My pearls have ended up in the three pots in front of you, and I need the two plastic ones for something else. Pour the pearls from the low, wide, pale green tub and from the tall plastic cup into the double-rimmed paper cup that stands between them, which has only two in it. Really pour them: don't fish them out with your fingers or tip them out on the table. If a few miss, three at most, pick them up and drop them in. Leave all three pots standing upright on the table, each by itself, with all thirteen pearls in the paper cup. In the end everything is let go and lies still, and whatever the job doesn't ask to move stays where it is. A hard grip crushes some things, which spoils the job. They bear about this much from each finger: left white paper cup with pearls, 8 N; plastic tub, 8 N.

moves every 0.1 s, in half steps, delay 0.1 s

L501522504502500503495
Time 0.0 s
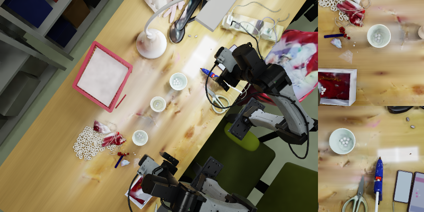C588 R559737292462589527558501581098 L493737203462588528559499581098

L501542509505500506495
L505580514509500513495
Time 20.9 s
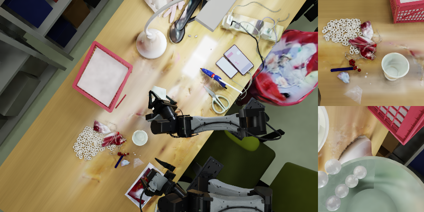C588 R497777273460546579433427509081 L488754195433556549559501581097

R518522502522492476500
R520522503518496477500
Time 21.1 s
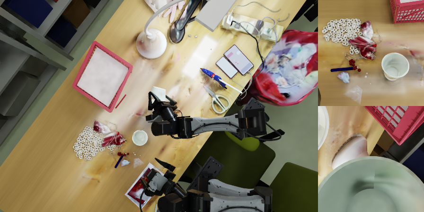C588 R497776273459543581431427503081 L488754195433556549559501581097

R523518511498502487500
R524510517482510498500
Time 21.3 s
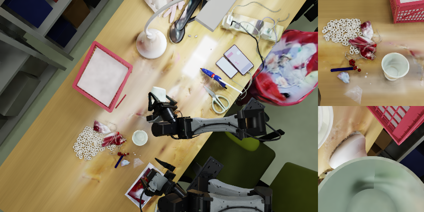C588 R498777273460542582428430500081 L488754195433556549559501581098

R528498529457520519500
R521480539437530543500
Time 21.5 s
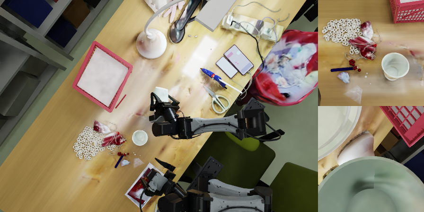C588 R501779273464547581424435504081 L488754195433556549559501581098

R527476547427540560500
R528474546423544570500
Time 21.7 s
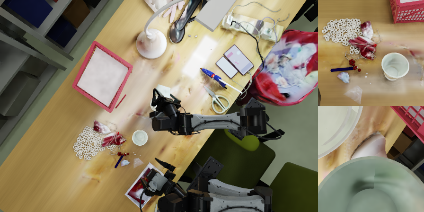C588 R503780277468556577430432520081 L488754195433556548559501581098

R531488537422544573500
R539506534423544570500
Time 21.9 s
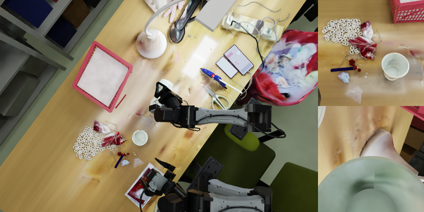C588 R505777281466563570446426540081 L488754195433556548559501581098

R548532525426542568500
R550548521427542567500
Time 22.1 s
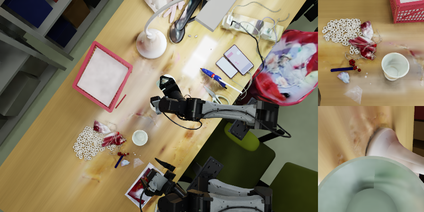C588 R508776286462567563467426559081 L488754195433556548559501581098

R549556514429542566500
R549558509430544567500
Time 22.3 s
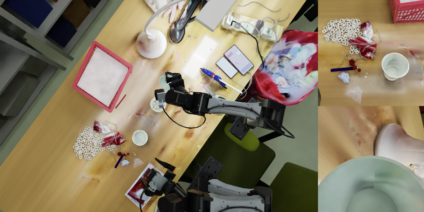C588 R511780289457570557488432573081 L488754195433556548559501581098

R545560505434546569500
R543566498437546570500
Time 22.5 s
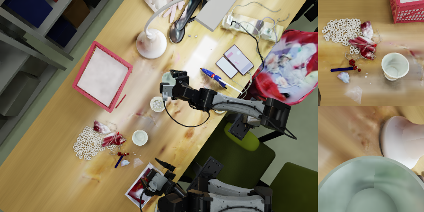C588 R514784291450569553509444582081 L488754195433556548559501581098

R540572494438546572500
R537580490439548569500
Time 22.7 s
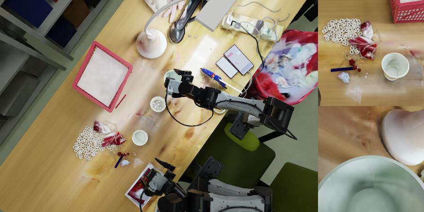C588 R516788292443565551529458586081 L488754195433556548559501581098

R533582488446540559500
R531590488453534544500
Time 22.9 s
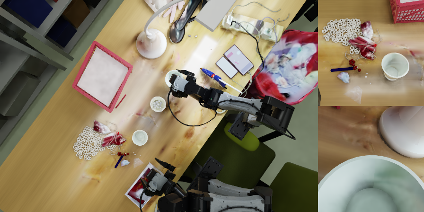C588 R517792292436557551546477585081 L488754195433556548559501581098

R532590489464522521500
R531578492475512506500
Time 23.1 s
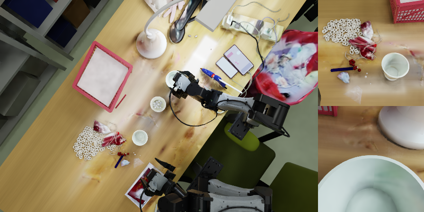C588 R517798292433554551555491583081 L488754195433556548559501581098

R524552495484506502500
R522538496490502500500
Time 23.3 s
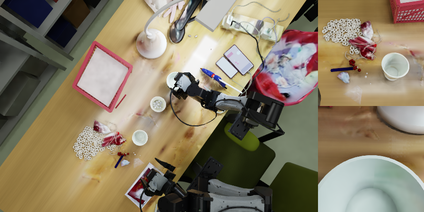C588 R518802291433555550558497581081 L488754195433556548559501581098

R522528496493500497500
R522524496493498497500
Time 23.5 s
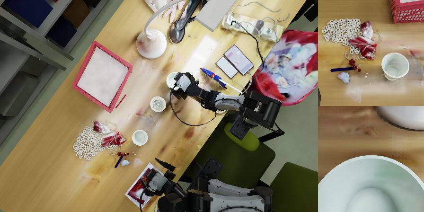C588 R518804292433555550559498581081 L488754195433556548559501581098

R522520496495498496500
R522520496495498496500
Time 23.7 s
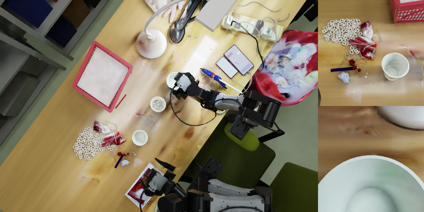C588 R518804292433555550559499581081 L488754195433556548559501581098

R523522494495498496500
R521520495495498496500
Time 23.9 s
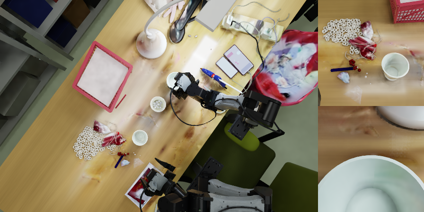C588 R518804292433555550559499581081 L488754195433556548559501581098

R516516496
R508508497
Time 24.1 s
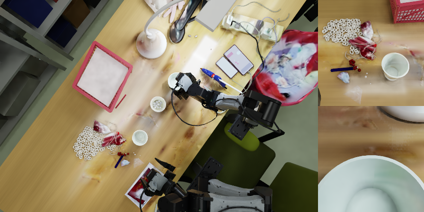C588 R520806291434557549559499581081 L488754195433556548559501581098

R504504499
R503504498
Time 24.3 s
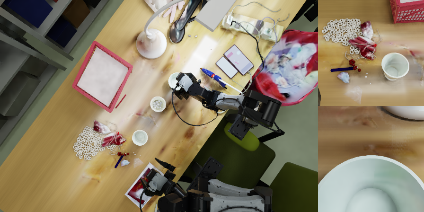C588 R520806291433557548558500581081 L488754195433556548559501581098

R503504498
R503504498
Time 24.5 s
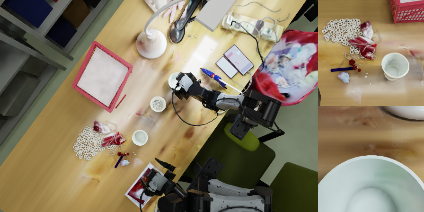C588 R520806291433557548558500581081 L488754195433556548559501581098

R502502499
R503502500
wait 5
R502502499500500500517
R502502499500500500517
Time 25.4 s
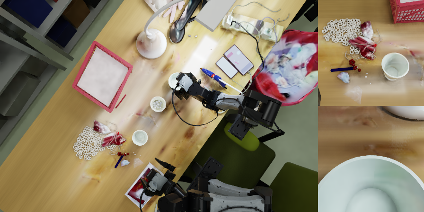C588 R521806291433557548558500581085 L488754195433556548559501581098

R498496501501500502509
R492492503
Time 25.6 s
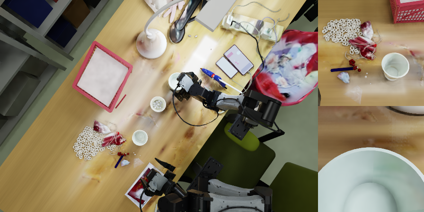C588 R521807291434558548558500581097 L488754195433556548559501581098

R492492503
R492492503
R505480496
R516468488
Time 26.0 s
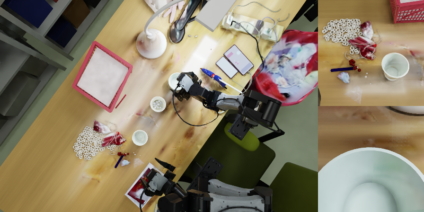C588 R522807291434558548558500581097 L488754195433556548559501581098

R546428472
R570392460
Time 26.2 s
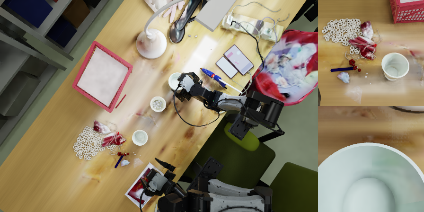C588 R524806289435560547558499581097 L488754195433556548559501581098

R578364468504500509500
R576356480507502513500
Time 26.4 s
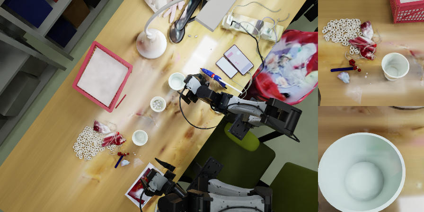C588 R532798286436562547558499581097 L488754195433556548559501581098

R578360496505500511500
R577354514507500513500
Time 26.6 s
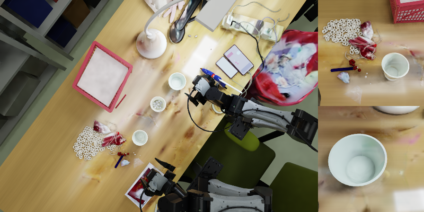C588 R541789284438562547559499581097 L488754195433556548559501581098

R567342535509496516500
R565346542509492516500
